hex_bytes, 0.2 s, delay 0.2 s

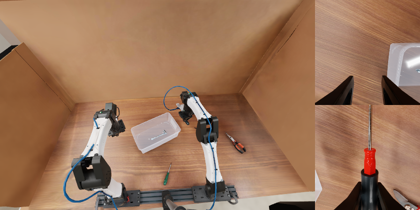R 185 836 519, 0 100 -6, 90 2 42, 19. L -264 731 371, -2 99 17, 89 -6 46, 35. Camera 900, -2 78 62, 100 3 0

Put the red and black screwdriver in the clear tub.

8257A56D97CE89E709FFF8008008008008008009E0
